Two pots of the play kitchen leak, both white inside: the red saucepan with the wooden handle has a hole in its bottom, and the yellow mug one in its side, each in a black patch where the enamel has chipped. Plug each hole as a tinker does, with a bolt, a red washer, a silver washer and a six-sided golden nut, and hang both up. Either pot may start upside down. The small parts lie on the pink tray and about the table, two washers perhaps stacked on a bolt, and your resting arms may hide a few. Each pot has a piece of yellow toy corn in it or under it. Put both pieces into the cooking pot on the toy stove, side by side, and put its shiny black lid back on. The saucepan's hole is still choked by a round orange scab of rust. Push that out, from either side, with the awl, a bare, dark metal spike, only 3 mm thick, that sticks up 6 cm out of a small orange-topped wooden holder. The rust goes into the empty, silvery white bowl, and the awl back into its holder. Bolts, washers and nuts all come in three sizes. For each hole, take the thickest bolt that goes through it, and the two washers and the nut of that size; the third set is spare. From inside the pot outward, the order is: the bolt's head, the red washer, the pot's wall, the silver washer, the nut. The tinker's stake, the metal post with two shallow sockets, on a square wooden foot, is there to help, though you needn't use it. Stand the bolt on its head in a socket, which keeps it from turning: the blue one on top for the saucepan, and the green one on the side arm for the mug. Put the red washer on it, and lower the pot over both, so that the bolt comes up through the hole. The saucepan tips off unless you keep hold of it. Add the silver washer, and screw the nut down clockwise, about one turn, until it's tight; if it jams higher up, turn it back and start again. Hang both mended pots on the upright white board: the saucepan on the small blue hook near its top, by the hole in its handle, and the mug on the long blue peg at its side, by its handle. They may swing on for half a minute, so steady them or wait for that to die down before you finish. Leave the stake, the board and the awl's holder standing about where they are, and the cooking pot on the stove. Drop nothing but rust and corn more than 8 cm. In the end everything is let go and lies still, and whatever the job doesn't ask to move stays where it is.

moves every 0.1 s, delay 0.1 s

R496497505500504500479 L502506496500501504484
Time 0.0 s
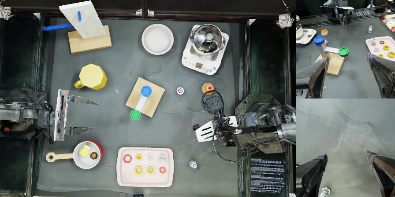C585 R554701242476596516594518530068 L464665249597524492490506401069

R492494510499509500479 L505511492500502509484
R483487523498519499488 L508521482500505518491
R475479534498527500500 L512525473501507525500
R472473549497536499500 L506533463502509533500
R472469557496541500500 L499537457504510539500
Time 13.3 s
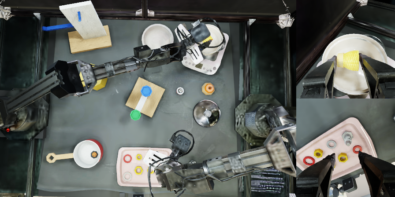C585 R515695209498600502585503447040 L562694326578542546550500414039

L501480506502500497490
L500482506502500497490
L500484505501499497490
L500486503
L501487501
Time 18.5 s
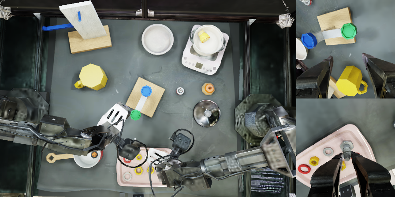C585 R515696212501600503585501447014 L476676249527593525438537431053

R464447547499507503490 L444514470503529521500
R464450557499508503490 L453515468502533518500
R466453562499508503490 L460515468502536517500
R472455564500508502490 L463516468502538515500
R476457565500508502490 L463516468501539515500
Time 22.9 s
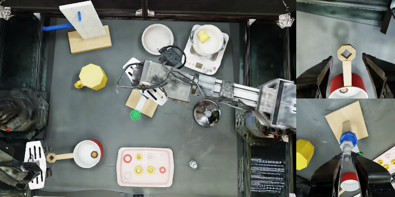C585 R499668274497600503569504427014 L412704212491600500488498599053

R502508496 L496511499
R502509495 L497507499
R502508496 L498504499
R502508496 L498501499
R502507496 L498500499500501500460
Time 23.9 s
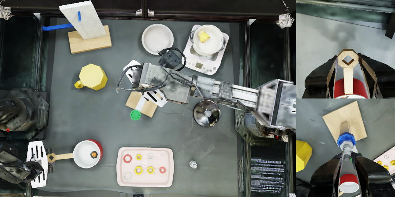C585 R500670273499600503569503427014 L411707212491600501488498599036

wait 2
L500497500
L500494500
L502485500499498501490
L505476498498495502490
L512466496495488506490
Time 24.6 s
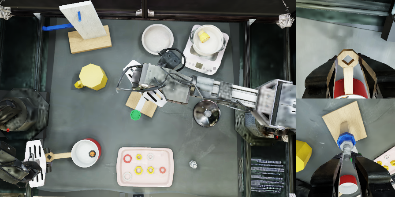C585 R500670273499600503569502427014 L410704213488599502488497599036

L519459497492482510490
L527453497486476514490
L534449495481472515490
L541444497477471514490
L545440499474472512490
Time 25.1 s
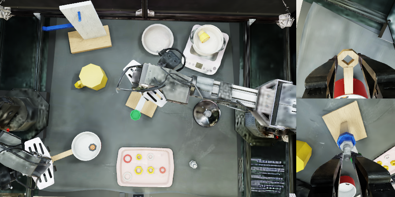C585 R500670273499600503569502427014 L418686211470592476454508589036

L545443504472475510490
L543447507472477509490
L536458508473479512490
L530468508474480516490
L525478507473481520490
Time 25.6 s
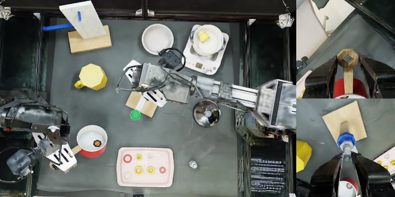C585 R500670273499600503569502427014 L432668213468566433423523560036

L523484507472481523490
L525486511471480523490
L526487515470479523490
L529488521470478520490
L531488526471478518490
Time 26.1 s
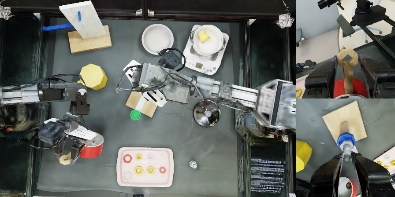C585 R500670273499600503569502427014 L441663217476520405404509526036

L527493526475481513490
L522496524480484509490
L514500517487489504490
L509502512493493501490
L505501507496496500490
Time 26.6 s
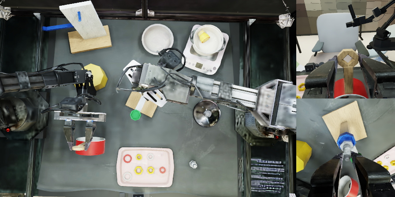C585 R500670273499600503569502427014 L449663224495493400400498505036

L503499505
L502497504
L502497504
L501497505
L501497503
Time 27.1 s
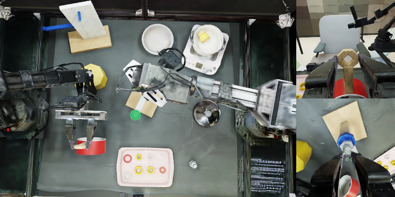C585 R500670273499600503569503427014 L450663224496491400400498504036

L501498502
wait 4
R500500502 L500501500
R501500503 L500503500
R502500504 L500507500
R503500505 L499512499501501501490
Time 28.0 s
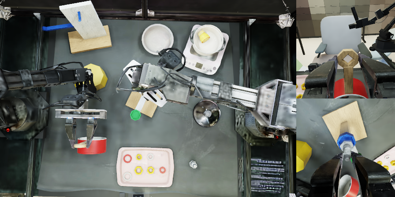C585 R500670273499600503569503427014 L450663225497491400400500503036

R503500504 L499513499
R502501504 L500513500
R502500504 L500511499
R502500504 L500509499
R503500504 L499506499
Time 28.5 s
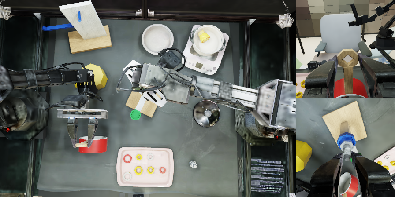C585 R500670273499600503569503427014 L450667225497491400400500503036

R502500504 L499505499
R502500504 L499505499
R502499502 L499504499
L500504499500500502519
L500502499500500502519
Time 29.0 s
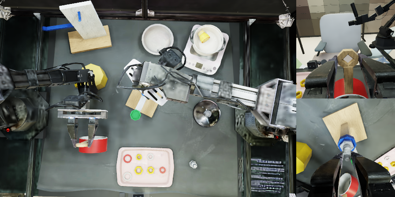C585 R500670274500600503569502427014 L450667225497491400400499503037

R500498500 L500501499500501501517
R500498500
hold
hold
hold
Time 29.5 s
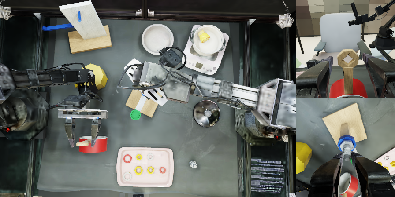C585 R500670274499600503569502427014 L450668225497491400400498503054

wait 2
L499500500504500500500
L500500499508500500500
L499501499518501499500
L499501498526502498500
L500502499535502497500
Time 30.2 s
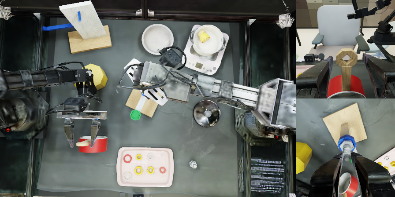C585 R500670274499600503569502427014 L449669225495509401400494505054

L501502501540501496500
L502502503542501496500
L502502503542501496500
L504500504542501495500
L504499505542502495500
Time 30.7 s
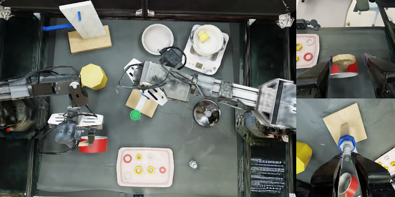C585 R500670274499600503569502427014 L448672226491566425400491504054

L505498506542502495500
L506497506542502495500
L507496505542503494500
L508495505541503494500
L509493505541503494500
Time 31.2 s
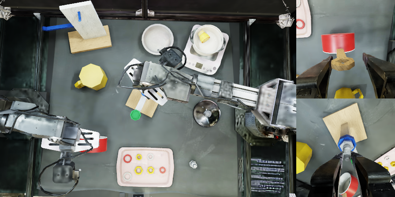C585 R500670274499600503569502427014 L447672228492598482400492502054

L509495506542503496500
L508495505542503496500
L508494504542503496500
L508493504537502496500
L509492502533502495500
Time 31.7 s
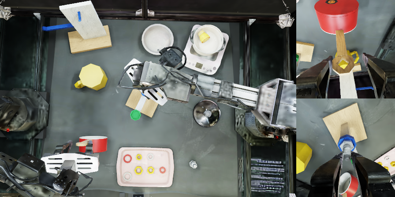C585 R500670274499600503569502427014 L448671230495589545400494501054

L508492501524502496500
L507493500517502496500
L506495499509501497500
L506496499503501497500
L506496499
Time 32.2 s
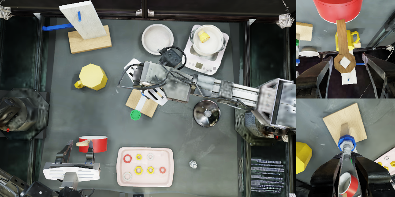C585 R500670274499600503569502427014 L449670231498576566400496501054

L505496499
L505496499
L505497499
L504497498
L502498499
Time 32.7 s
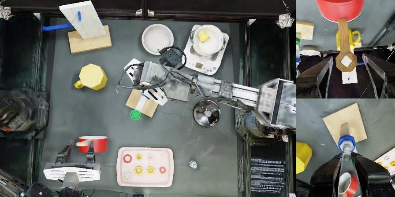C585 R500670274499600503569502427014 L450669231499576565400497502054

L502499499
hold
hold
hold
hold
R499500499 L500500500500500500460
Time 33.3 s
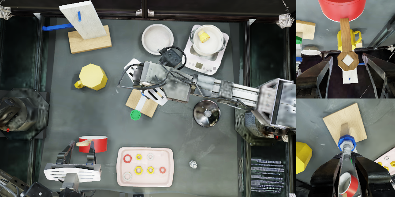C585 R500670274499600503569502427014 L450669231500576565400498502054

R498499497 L499500501500500500460
R498500497 L500500500500500500460
R498500498 L500500500500500500465
R498499498 L500500500500500500465
R498500498 L500500500500500500465
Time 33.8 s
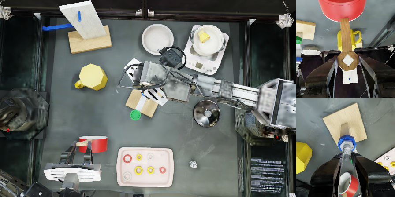C585 R500670274499600503569502427014 L450669231500576565400498502036

R498500498
R499500498
hold
R499500498
R499499498
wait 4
R500502501500502500490
R500502501
R500504501
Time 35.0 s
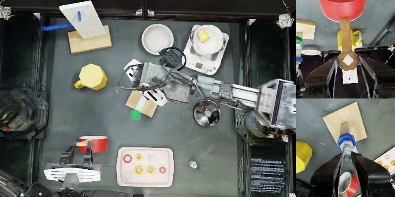C585 R500670273499600503568503426014 L450669231500576565400498502036

R501505501
R502505501
R503507501
R503508500
R503507501
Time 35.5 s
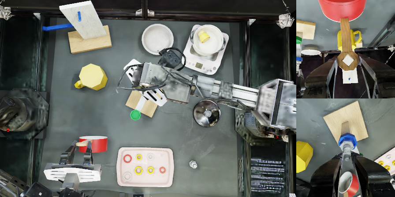C585 R500670273498600503568503426014 L450669231500576565400498502036

R503507501
R503508500
R500500500500500500490
R500500500
hold
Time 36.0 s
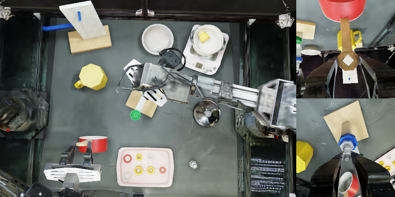C585 R499671273498600503568504426014 L450669231500576565400498502036

hold
R500498500
R501494500
R502491500
R503490500
R502494501
R501500500
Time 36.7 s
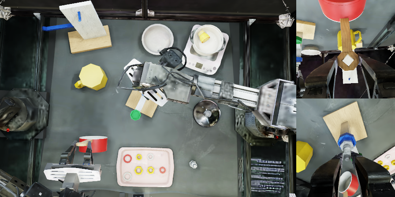C585 R500669273499600503568503426014 L450669231500576565400498502036

R501502501
R502504500
R503503500
R503501499
R503500500
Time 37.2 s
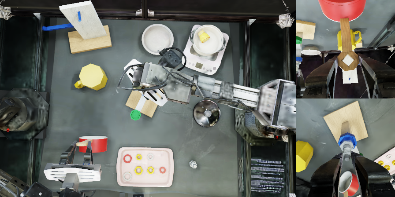C585 R500670273498600503568504426014 L450669231500576565400498502036

R503499500
R502499499
R503499500
R502500500
hold
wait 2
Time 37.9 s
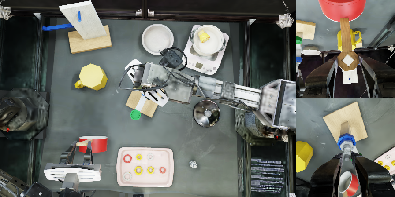C585 R500670273498600503568504426014 L450669231500576565400498502036

R500501501
R500502501
R500503501
R500504502
R500504502
R500505501
R500505501
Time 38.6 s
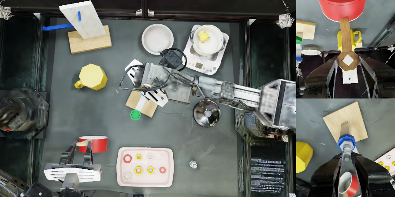C585 R500671273498600503568504426014 L450669231500576565400498502036

R500505501
R501506501
R501506501
R500500500
R500500500500500500490
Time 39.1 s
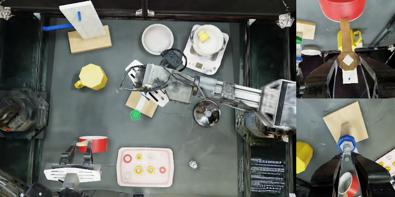C585 R500671273497600503568505426014 L450669231500576565400498502036

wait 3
R500501501500500500524
R500501501500500500524
R500500501500500500518
hold
hold
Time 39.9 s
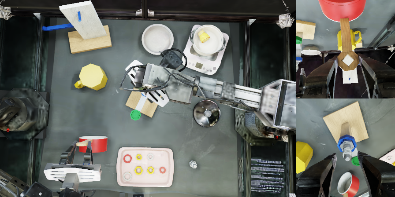C585 R500671273497600503568505426037 L450669231500576565400498502036

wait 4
R500495500
R500488500
R501479502500498500500
R503472503500496500500
R514477508500488500513
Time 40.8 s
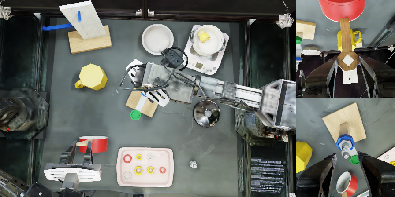C585 R501667273499600503570503428037 L450669231500576565400498502036

R524484512500481499513
R538504515500473498507
R548523515500467496500
R549536512499464498500
R548543508499462499500
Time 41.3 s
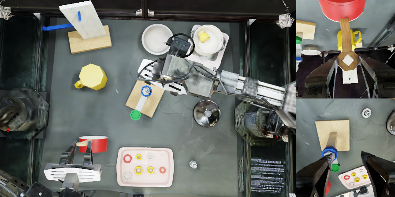C585 R517670277501600502595500467049 L450669231500576565400498502036

R542547503499464501500
R537549499499465502500
R528546498499473502500
R522544498499480501500
R513536499500489501500
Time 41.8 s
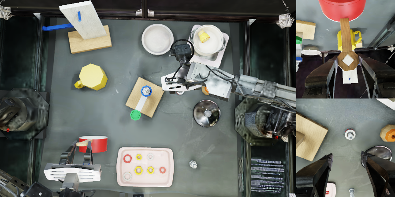C585 R533690275498600501598502518049 L450669231500576565400498502036

R507531500500495501500
R503523500
R502519501
R501513501
R502509501
